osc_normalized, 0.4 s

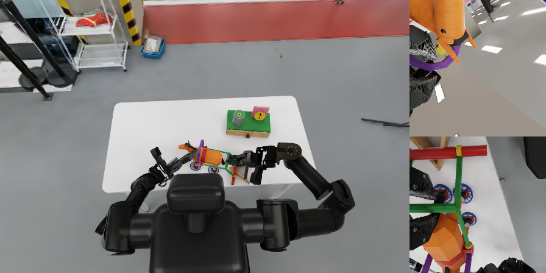R 375 -156 116, 20 69 -69, 17 67 72, 24. L 384 4 221, 26 -84 48, -65 22 73, 25. Camera -96 -15 1280, 47 -2 -88, -3 -100 0

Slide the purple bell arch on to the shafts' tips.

[0.000, -0.003, -0.001, 0.001, -0.006, 0.001, 0.36, 0.000, 0.000, 0.000, 0.000, 0.000, 0.000, 0.47]
